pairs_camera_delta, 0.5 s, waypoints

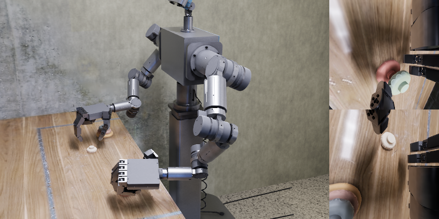R -368 137 1984, -1 98 19, 96 6 -27, 77, tips -105 -34 154, -148 -116 151, -123 -135 153, -51 -80 42, -35 -101 41. L -138 299 1570, -17 68 71, -73 41 -56, 58, tips -106 46 148, -135 118 145, -101 124 147, -47 84 39, -29 104 39. Base. Head 0 60. Camera 878, 0 -94 -34

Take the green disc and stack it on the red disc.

R: position x=-6 y=+7 z=+16 rotation rx=+0.4 ry=+0.4 rz=+1.1 grip=-2 thumb thumb_x=+0 thumb_y=+1 thumb_z=+0 index index_x=+0 index_y=+0 index_z=+0 middle middle_x=+0 middle_y=+0 middle_z=+0 ring ring_x=+0 ring_y=+0 ring_z=-1 little little_x=+0 little_y=+0 little_z=+0 | L: position x=+0 y=+2 z=+0 rotation rx=+0.0 ry=+0.0 rz=+0.0 grip=-5 thumb thumb_x=+0 thumb_y=+0 thumb_z=+0 index index_x=+0 index_y=+0 index_z=+1 ring ring_x=+0 ring_y=+0 ring_z=+0 little little_x=+0 little_y=+0 little_z=+0 | head pan=+0.0 tilt=-0.1
